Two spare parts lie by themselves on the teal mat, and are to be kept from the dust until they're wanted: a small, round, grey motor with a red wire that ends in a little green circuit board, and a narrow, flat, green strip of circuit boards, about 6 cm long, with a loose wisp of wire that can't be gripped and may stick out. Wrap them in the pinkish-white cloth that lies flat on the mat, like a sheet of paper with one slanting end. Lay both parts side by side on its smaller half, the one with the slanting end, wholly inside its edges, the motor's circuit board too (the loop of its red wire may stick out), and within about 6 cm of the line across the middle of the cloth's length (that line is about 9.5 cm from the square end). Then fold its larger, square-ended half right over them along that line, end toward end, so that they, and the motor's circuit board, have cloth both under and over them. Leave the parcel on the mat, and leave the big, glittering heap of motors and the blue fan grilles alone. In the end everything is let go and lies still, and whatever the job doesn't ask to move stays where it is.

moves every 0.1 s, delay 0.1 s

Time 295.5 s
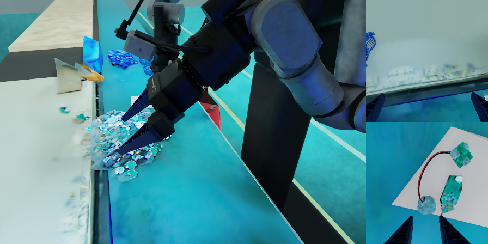C532 R480609494501600500410501455032e506496534 L474562339421559485485505599104e578557361

R457488485500511501500
R450499481500512501500
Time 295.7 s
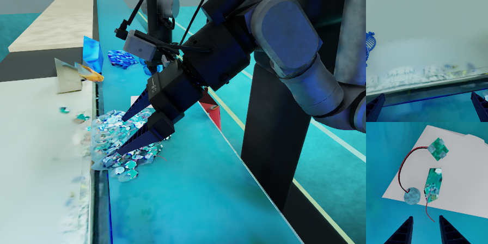C532 R474605492501600500408501461032e504495532 L474562339421559485485505599104e578557361

R451505482500512501500
R456513483500511500500
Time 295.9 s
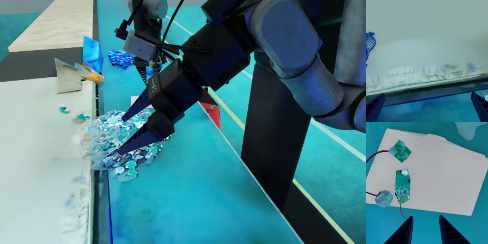C532 R464605488500600500405500469032e500499528 L474562339421559485485505599104e578557361

R458516484500511500500
R469514489500509500500
